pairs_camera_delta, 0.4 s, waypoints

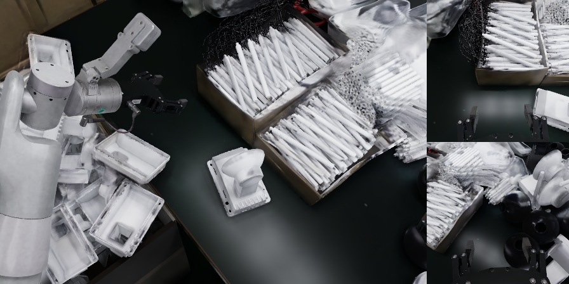R 378 141 690, 19 -48 86, 95 32 -3, 71. L -87 -96 824, 60 -13 79, 65 65 -39, 69. Camera 882, 0 -43 -90

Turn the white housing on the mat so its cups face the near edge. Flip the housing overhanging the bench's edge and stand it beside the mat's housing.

R: position x=-83 y=-18 z=+4 rotation rx=+0.5 ry=-16.4 rz=-11.6 | L: position x=-39 y=-12 z=-5 rotation rx=-21.0 ry=-0.9 rz=+16.7 grip=-9
